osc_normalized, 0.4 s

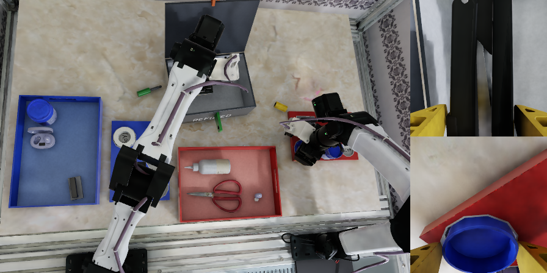R 290 -279 29, -4 -8 -100, 81 -58 1, 60. L 482 53 118, 26 -27 -93, -97 -9 -24, 52. Camera 153 202 860, 20 -19 -96, -5 -98 19

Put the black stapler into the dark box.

[0.000, 0.000, 0.000, 0.000, 0.000, 0.000, 0.58, -0.004, -0.012, -0.001, 0.002, 0.001, -0.003, 0.76]
